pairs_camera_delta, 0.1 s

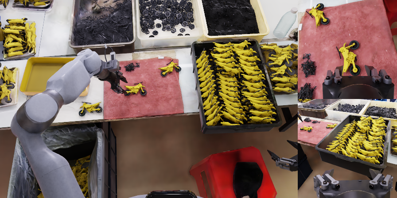R 488 178 954, -31 -38 87, 91 -37 17, 90. L -111 -56 1243, 43 31 85, 2 94 -35, 56. Camera 1145, -2 -46 -89

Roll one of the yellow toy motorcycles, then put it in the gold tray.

L: position x=+3 y=-2 z=+5 rotation rx=-0.3 ry=-0.1 rz=+0.6 grip=-1
